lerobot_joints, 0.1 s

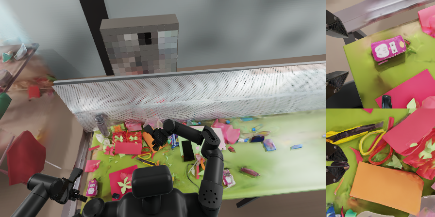R joints -80 -25 80 -84 -130 71 -54, 453 -17 118, 15 16 -98, 68 -73 -2, 9. L joints 103 59 102 -140 95 79 3, 144 454 149, 3 -1 -100, -30 -95 0, 65. Camera -117 -53 1264, 63 -2 -77, -7 -100 -3
{"right_j1.pos": -79.7, "right_j2.pos": -25.4, "right_j3.pos": 80.3, "right_j4.pos": -84.1, "right_j5.pos": -130.1, "right_j6.pos": 70.5, "right_j7.pos": -54.0, "right_grip.pos": 9, "left_j1.pos": 103.4, "left_j2.pos": 58.7, "left_j3.pos": 101.7, "left_j4.pos": -139.5, "left_j5.pos": 95.4, "left_j6.pos": 79.2, "left_j7.pos": 2.8, "left_grip.pos": 60}

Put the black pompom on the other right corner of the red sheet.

{"right_j1.pos": -79.2, "right_j2.pos": -23.1, "right_j3.pos": 82.2, "right_j4.pos": -87.6, "right_j5.pos": -127.5, "right_j6.pos": 67.7, "right_j7.pos": -52.4, "right_grip.pos": 5, "left_j1.pos": 103.4, "left_j2.pos": 58.7, "left_j3.pos": 101.7, "left_j4.pos": -139.5, "left_j5.pos": 95.4, "left_j6.pos": 79.2, "left_j7.pos": 2.8, "left_grip.pos": 61}
